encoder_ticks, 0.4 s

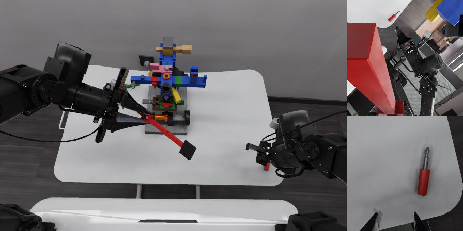R joints 8 67 27 -35 2 26, 202 -284 81, 23 1 -97, -31 -95 -8, 31. L joints -21 80 55 -32 57 -76, 240 52 254, -6 -89 -46, 65 -38 66, 21. Camera 0 -1 700, 48 -2 -88, 1 -100 3
2134,2806,2355,1646,2071,2340,31,1813,2963,2675,1679,2695,1184,21

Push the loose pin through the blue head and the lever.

2110,2843,2308,1729,2116,2347,32,1813,2963,2675,1679,2695,1184,0
